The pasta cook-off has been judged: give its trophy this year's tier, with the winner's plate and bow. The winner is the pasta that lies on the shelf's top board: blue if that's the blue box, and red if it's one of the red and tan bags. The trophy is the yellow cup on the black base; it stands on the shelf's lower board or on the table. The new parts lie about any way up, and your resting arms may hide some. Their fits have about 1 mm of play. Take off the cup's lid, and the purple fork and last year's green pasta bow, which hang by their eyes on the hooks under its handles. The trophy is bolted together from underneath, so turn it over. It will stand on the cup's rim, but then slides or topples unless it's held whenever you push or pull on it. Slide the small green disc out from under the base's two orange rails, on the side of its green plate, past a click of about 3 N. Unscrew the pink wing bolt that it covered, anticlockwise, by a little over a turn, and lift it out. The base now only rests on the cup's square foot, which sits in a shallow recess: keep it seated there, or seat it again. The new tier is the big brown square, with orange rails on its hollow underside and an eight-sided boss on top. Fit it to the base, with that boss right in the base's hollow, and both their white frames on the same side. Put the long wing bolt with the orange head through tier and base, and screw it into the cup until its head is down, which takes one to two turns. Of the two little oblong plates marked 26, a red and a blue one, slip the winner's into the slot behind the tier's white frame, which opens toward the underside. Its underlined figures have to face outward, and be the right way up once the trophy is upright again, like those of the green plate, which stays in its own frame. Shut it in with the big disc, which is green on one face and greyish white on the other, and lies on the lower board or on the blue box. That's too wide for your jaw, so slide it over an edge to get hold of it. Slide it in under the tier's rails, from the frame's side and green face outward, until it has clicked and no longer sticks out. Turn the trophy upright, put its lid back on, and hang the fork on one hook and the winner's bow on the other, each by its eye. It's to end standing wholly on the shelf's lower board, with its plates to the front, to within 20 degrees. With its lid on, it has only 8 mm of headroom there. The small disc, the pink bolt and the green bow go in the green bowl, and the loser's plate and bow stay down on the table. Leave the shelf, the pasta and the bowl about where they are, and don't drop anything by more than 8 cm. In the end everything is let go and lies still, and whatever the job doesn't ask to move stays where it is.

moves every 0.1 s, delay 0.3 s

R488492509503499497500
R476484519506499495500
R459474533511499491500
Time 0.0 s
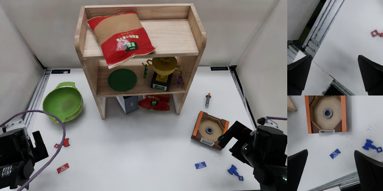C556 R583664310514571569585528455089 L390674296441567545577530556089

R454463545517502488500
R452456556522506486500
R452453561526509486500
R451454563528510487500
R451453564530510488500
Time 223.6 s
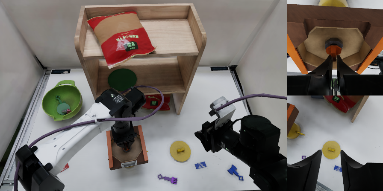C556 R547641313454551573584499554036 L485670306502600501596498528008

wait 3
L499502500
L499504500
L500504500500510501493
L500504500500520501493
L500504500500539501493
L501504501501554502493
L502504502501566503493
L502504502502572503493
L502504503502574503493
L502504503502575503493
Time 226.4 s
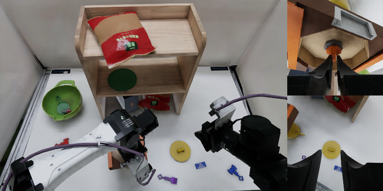C556 R547641313454551573584499554036 L485671307502600502412502453008

L504504498499507500493
L504503498499504500493
L504503498
L504503498
L503503499
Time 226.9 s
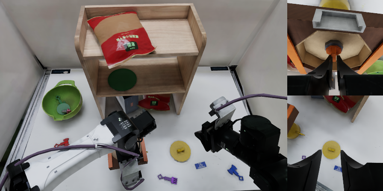C556 R547641313454551573584499554036 L485671307501600502405501470008

L502503499
L502503499
L501503499
L501503499
L501503499
L501503499
L501503499
L501503499
L501503499
L501503499
L501503499
L501503499499500500540
L501503499499500500540
L500502499500500500540
L499494501502500499510
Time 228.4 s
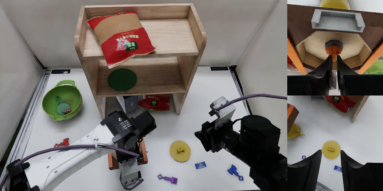C556 R547641313454551573584499554036 L486672307501600502404501472011

L498490501503500498506
L498490501503500498500
L498490501503500498500
L498491501503500499500
L498494501
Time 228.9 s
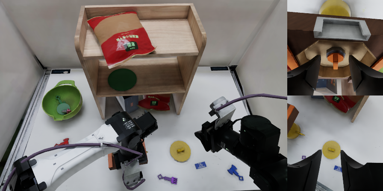C556 R547641313454551573584499554036 L486675306500600499404500472053

L499498502
L499500502
hold
hold
L500499501499487500500
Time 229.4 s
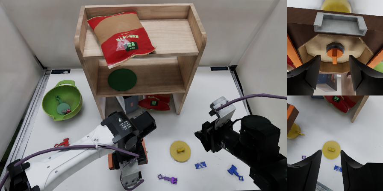C556 R547641313454551573584499554036 L486672306502600501404502472053

L500497501499474500500
L501497501499450499500
L501500501498430499500
L499503500497416499500
L498504499496408499500
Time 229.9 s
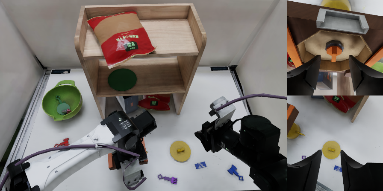C556 R547641313454551573584499554036 L486671307502600503410503457053

L497503498497404499500
L496502499497402499500
L495502499497400499500
L496502500497400499500
L497502499497400499500
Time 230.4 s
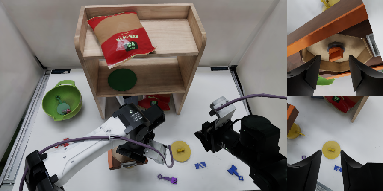C556 R547641313454551573584499554036 L487671307502600502485502401053

L500502499498400498500
L501502500498401498500
L503502500499401498500
L502503499499414498500
L502500499500426498500
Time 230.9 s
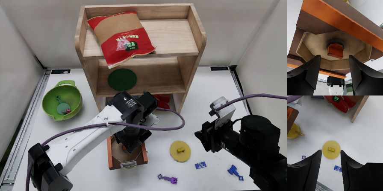C556 R547641313454551573584499554036 L484671307501600501583500445053

L504498501501450497500
L504498504502469497500
L503500505501483498500
L502502505501490498500
L501502505501493498500
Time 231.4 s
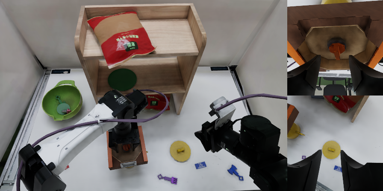C556 R547641313454551573584499554036 L484671305499600499599501516053

L500502504501495498500
L500501504501496499500
L500500502
hold
hold
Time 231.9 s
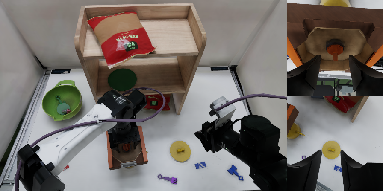C556 R547641313454551573584499554036 L485672306500600500596500527053

hold
hold
hold
L499501499499501500460
L499501499499501500460
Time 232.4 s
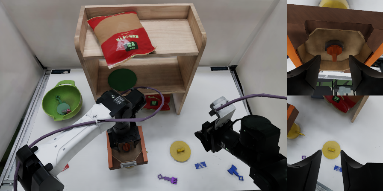C556 R547641313454551573584499554036 L485671306501600501596499528053

L499500500499501500460
L499500500500501500484
L500500500500501500490
L500500500500501500493
L500500500500501500493
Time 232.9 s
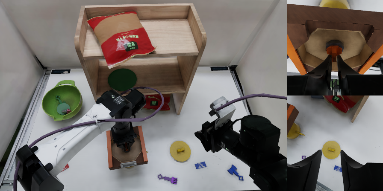C556 R547641313454551573584499554036 L485671306501600501596499529007

L500500500500501500493
hold
hold
hold
hold
L500501500
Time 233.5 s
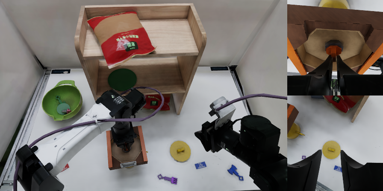C556 R547641313454551573584499554036 L485671306501600501596499528007

L500503500
L500503500500510500493
L500503500500520501493
L500503500500538501493
L501503501500553502493
L503503502501565502493
L504503503501571503493
L503503502502574502493
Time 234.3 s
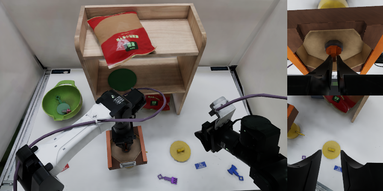C556 R547641313454551573584499554036 L484672306503600501600497504007

L504503503501575502493
L504503503501576502493
L505503504501576502493
L505503503501576502493
L505504503501576502493
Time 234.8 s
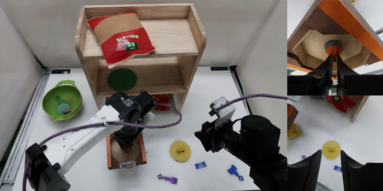C556 R547641313454551573584499554036 L484672306502600501570500429008

L504504501501576502493
L504503500502576501493
L504503500502576501493
L505503500501576501493
L506503501501576502493
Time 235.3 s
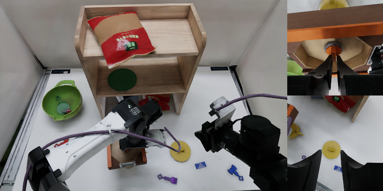C556 R547641313454551573584499554036 L484672307501600501499501400008

L506503500501576502493
L506503499501566501493
L506503499501556501493
L506503500501538501493
L506503499500524501493
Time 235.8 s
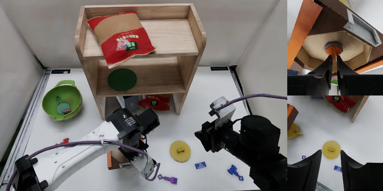C556 R547641313454551573584499554036 L484672307501600501419502442008

L505503498500513500493
L504503498499507500493
L504503498499504500493
L504503498
L504503497
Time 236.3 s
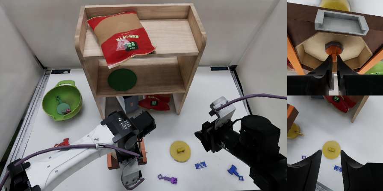C556 R547641313454551573584499554036 L485672307501600502405501470008

L503503498
L502503499
L502503499
L502503499
L502502499
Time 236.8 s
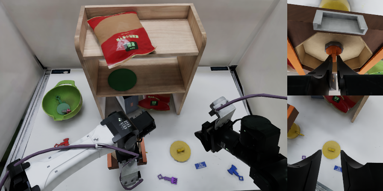C556 R547641313454551573584499554036 L485672307500600502404501471008

L502502499
L502502499
L502502499
L502502499
L502502499
L502502499
L502502499500500500540
L502502499500500500540
L501502499500500500540
L495497501501499501510
L493495502501498501506
L492495501
L492495500
L492495500
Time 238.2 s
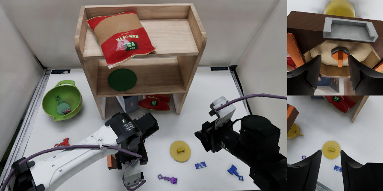C556 R547641313454551573584499554036 L488674306502600501404503473053

L493496500
L495495502
L497495503
L498496503
L500498503
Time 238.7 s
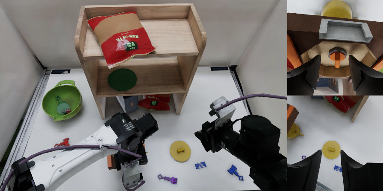C556 R547641313454551573584499554036 L487674305501600500404500473053

L501497502501487499500
L502496502501474499500
L502497502500450498500
L504497503500432498500
L505502503498418499500
